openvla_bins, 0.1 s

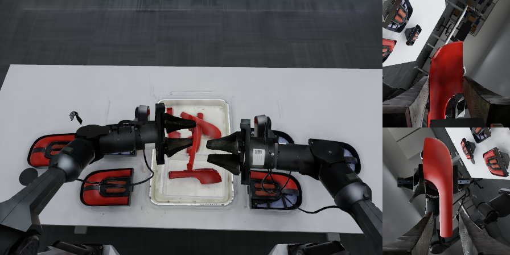R 48 52 597, -96 -4 26, 11 83 55, 32. L -5 12 644, 97 -8 24, 6 -83 -55, 44. Camera 856, -2 -43 -90

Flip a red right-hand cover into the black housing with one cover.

123 127 129 128 129 127 83 128 128 128 128 128 128 77
